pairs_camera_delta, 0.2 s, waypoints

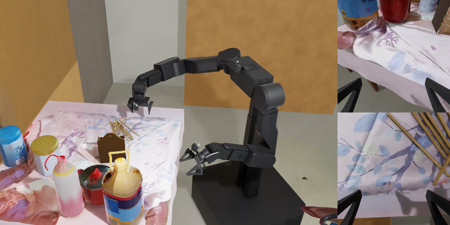R -166 -4 2087, 0 83 56, -98 -10 16, 99. L 81 270 1742, -88 47 -2, -31 -54 78, 99. Base. Camera 1270, 0 -83 -56

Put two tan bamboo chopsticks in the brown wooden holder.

R: position x=+0 y=+0 z=+0 rotation rx=-0.1 ry=-0.1 rz=-0.1 | L: position x=+0 y=+0 z=+0 rotation rx=+0.0 ry=+0.0 rz=+0.0 | base forward=+10 left=+2 turn_left=+0.0
